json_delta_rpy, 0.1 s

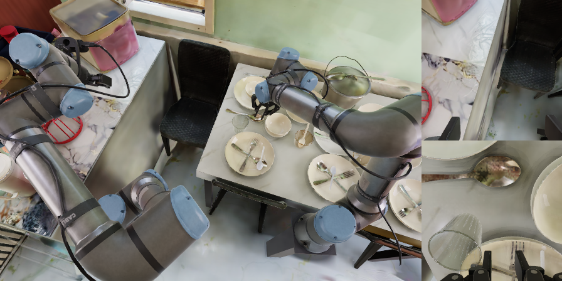R 490 -170 124, -27 21 -94, -38 -92 -9, 28. L 378 449 419, 49 1 -87, 2 -100 0, 87. Camera -177 30 1049, 49 2 -87, 5 -100 0

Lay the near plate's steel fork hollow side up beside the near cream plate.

{"right": {"position": {"x": -26.7, "y": 7.3, "z": -1.0}, "rotation": {"roll": -0.3, "pitch": 2.2, "yaw": -0.5}, "grip": 0.31}}
